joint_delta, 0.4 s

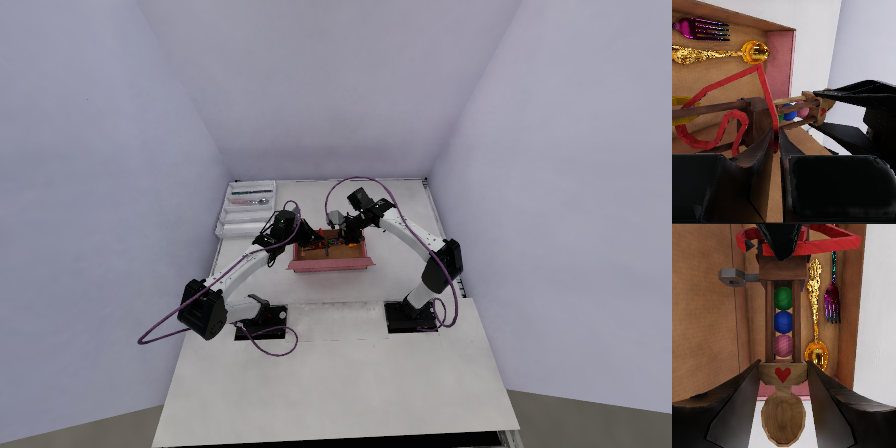R joints 36 93 83 -55 -29 -49, 260 -43 186, 2 61 -79, 100 2 3, 40. L joints -31 70 46 -12 19 -60, 262 57 190, 51 -67 -55, 8 -59 80, 4. Camera -167 16 957, 54 -3 -84, -3 -100 1

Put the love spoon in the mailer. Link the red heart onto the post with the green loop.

R515515513482537495460 L523504444618526474496
